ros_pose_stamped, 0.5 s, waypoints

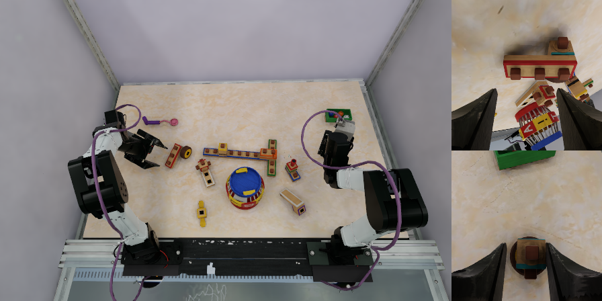R 379 -342 61, 84 -35 -42, -36 -93 5, 44. L 335 311 72, 29 -35 -89, 78 -44 44, 67. Camera -157 25 959, 50 4 -87, 1 -100 -4
right_pose: {position: {x: 0.3790, y: -0.3420, z: 0.0605}, orientation: {x: 0.829, y: -0.143, z: 0.527, w: 0.119}}
right_gripper: {position: 0.0442}
left_pose: {position: {x: 0.3355, y: 0.3107, z: 0.0716}, orientation: {x: 0.849, y: 0.473, z: 0.043, w: 0.233}}
left_gripper: {position: 0.0665}

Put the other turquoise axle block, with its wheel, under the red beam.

right_pose: {position: {x: 0.3673, y: -0.3397, z: 0.0702}, orientation: {x: 0.961, y: -0.163, z: 0.217, w: 0.056}}
right_gripper: {position: 0.0626}
left_pose: {position: {x: 0.3354, y: 0.3109, z: 0.0714}, orientation: {x: 0.852, y: 0.467, z: 0.043, w: 0.232}}
left_gripper: {position: 0.0670}
